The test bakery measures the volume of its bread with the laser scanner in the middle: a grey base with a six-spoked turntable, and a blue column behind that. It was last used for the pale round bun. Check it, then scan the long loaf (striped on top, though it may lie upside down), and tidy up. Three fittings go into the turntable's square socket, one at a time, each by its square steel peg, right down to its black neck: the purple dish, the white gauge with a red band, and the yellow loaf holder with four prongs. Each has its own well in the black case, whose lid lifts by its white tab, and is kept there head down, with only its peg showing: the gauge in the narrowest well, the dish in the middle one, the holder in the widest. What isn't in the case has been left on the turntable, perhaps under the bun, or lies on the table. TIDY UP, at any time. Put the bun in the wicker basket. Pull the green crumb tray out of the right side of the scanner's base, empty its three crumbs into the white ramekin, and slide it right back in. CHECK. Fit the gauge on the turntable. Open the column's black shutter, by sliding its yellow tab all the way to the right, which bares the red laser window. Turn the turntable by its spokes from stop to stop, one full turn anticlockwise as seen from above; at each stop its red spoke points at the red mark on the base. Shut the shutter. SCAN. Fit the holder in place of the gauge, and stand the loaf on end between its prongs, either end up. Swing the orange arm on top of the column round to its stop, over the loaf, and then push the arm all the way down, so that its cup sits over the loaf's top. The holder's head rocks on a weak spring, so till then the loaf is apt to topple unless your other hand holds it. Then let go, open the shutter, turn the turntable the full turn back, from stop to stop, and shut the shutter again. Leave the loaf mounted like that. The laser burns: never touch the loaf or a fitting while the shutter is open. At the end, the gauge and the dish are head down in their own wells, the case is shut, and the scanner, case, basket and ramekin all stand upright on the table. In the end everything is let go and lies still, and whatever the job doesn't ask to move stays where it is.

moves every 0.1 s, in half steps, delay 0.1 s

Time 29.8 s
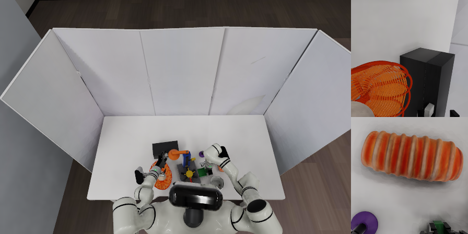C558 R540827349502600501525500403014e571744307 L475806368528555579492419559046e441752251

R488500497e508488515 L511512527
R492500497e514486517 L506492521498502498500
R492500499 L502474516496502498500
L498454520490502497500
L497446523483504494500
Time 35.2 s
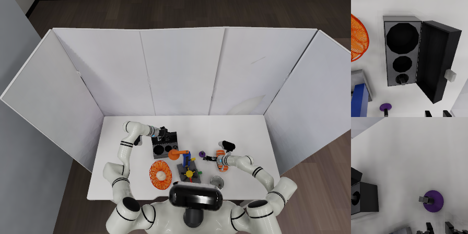C558 R539820367449578536584554501024e606734295 L482782390550583527485478596022e428729319

R508506517536480500500
R502502520554470494500
R504510504532488498500
R496506498540492495500
R495500507565482484500
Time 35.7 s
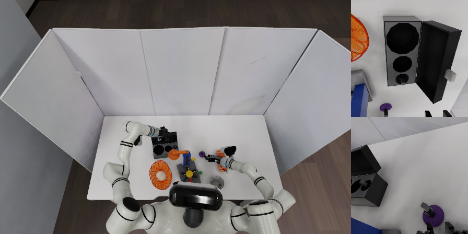C558 R541820372443566549582545535024e603741286 L482782390550583527485478596022e428729319

R491508495565488486500
R483502494565488486500e384556441
R481500492551492492500e410536468
R481500492536496498500e439520491
R483500494513500505500
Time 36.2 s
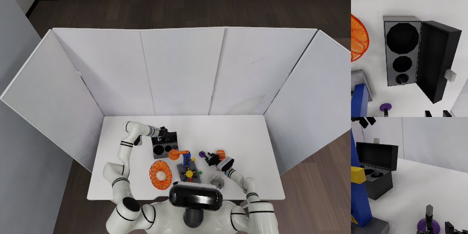C558 R541819374443542570578502562024e584754272 L482782390550583527485478596022e428729319

R492498499
R496498500
hold
hold
R493504505
R485508514
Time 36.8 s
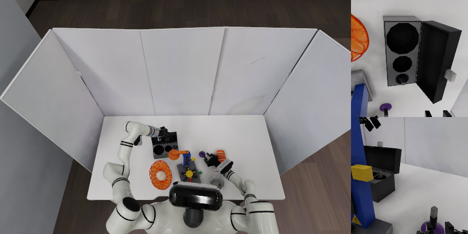C558 R539819373442537572578500562024e581754273 L482782390550583527485478596022e428729319

R478510523
R475512529
R477508525
R480504518
R491504507
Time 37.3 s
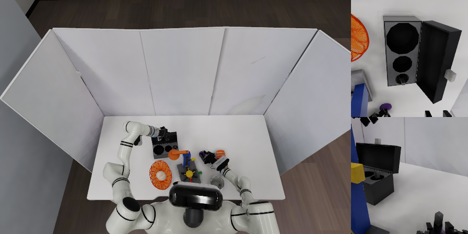C558 R534822379442537572578500562024e578754280 L482782390550583527485478596022e428729319

R494500501e509498505
R500500498500500502482e512498501 L510500497494500501500
R508500501498502500482 L521500494490500499500
R504502502498500500490 L549500486479502496500
R504502500500500498493 L568504476467502494500
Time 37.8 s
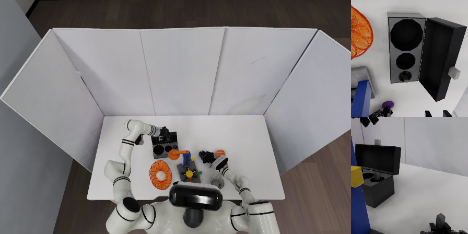C558 R533822380442537572578501563013e579754281 L485783389550584522484484597022e431727321

R500486500500500498493 L585498472467502492500
R498474498500498498493 L592496473471500493500
R478454503497482492490 L584498474481494496500
R457438507494468485490 L572498480494490497500
R444420517497456478490e599434587 L535504486
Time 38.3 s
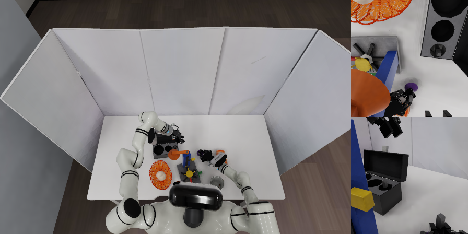C558 R529817379438539568575503566013e583753279 L503783383554584503481509598022e444719330

R444420519497454474490e580412622 L505508493
R447416526501456474490 L496504500
R440420525503456471490
R463454514502474482490
R491480511503492494490
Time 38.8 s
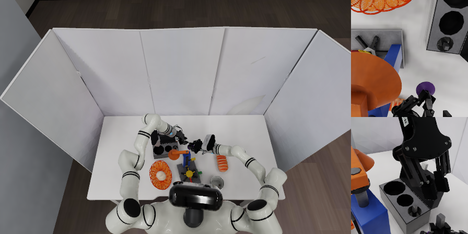C558 R511796383426556537542496591013e598733307 L508783381555583504479509597022e446721328

R506506497
R504502500
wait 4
L506516503495492494500
L515532506492482487500
L518532502495488491500
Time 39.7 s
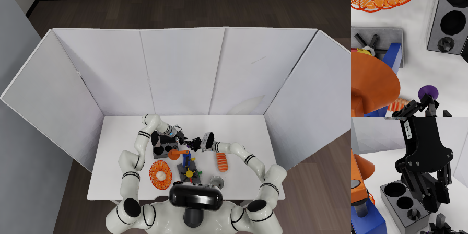C558 R511795383426557536541494591013e598730310 L509785382557582505475511596022e446722328

L518526498498496496500
L512512501
L504504500
L500500502500500500479
L500498502500500500479
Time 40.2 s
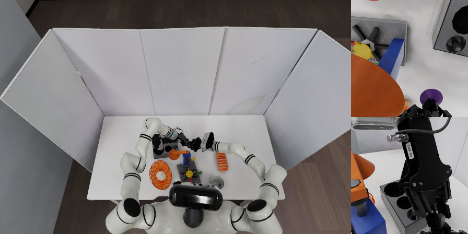C558 R511795383426557536541494591013e598730310 L511790382559581506472514595022e447725326

L500498502500500500490
L500498502500500500491
R500500500500500500514 L500498502500500500491
R500500500502500500514 L500498502502500500491
R511492493502500500511
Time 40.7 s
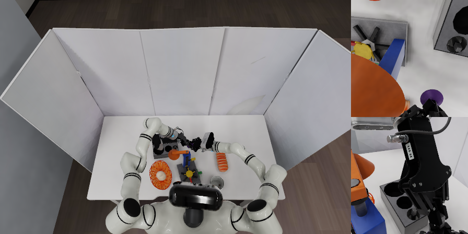C558 R511795383426557536541494591015e598730310 L511790382559581505472515595010e447724327

R523484487
R546490466506500499500 L479502506504500498491
R562496445512502501500 L459504513507498495491
R572512427516506500500 L423512515511494495491
R571520419520508502500 L403516513515494494491
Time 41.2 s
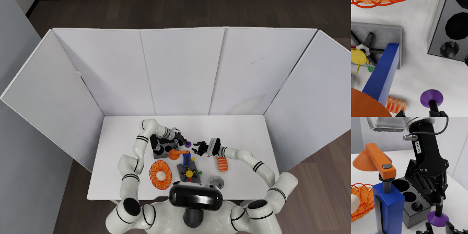C558 R520792374426554540540487591025e607731297 L506790383561579509472510595010e443727324

R552532409517512506500 L387528501512496497491
R532536408509516511500 L390530489510498497491
R503540403506520517500 L402532485506498499491
R489542405504522520500e399554341 L412534488506498499491
R470546401501524524500 L451530494
